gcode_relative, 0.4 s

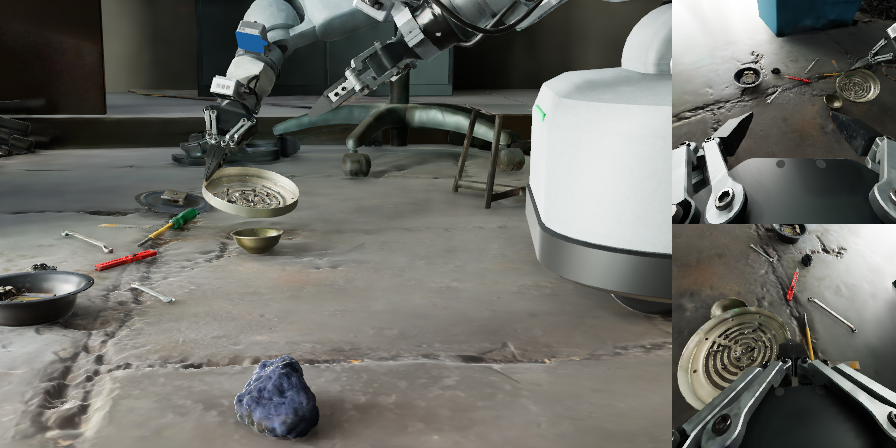R 526 -122 96, 23 61 -76, 97 -9 22, 2. L 291 194 224, 80 -15 -59, -15 -99 5, 101. Camera 123 1202 303, 15 -97 -20, -99 -15 0

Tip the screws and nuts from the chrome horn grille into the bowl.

T1 G91 G1 X18.9 Y17.4 Z10.7 A-4.3 B-4.2 C4.1 S0.0
